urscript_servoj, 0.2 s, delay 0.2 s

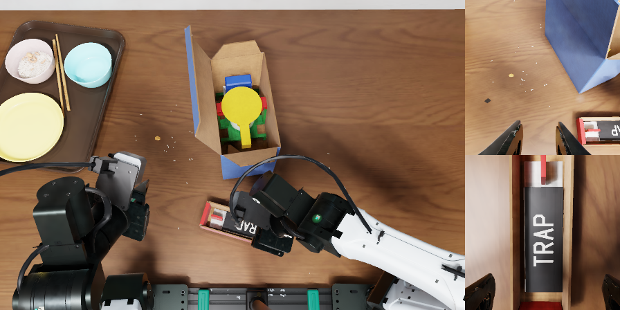R joints 56 78 44 -36 -6 -18, 154 -6 90, 11 35 -93, 96 -29 0, 71. L joints 3 34 54 -62 18 15, 190 212 273, 72 -25 -65, -33 -95 0, 22. Camera 18 52 908, 33 1 -94, 0 -100 -1
servoj([0.9719, 1.3620, 0.7738, -0.6201, -0.1131, -0.3147]) # right
rq_move(54) # right
servoj([0.0481, 0.6019, 0.9461, -1.0877, 0.3069, 0.2611]) # left
rq_move(193) # left

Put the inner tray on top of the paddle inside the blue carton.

servoj([1.0060, 1.4487, 0.7670, -0.5224, -0.1009, -0.2655]) # right
rq_move(8) # right
rq_move(191) # left
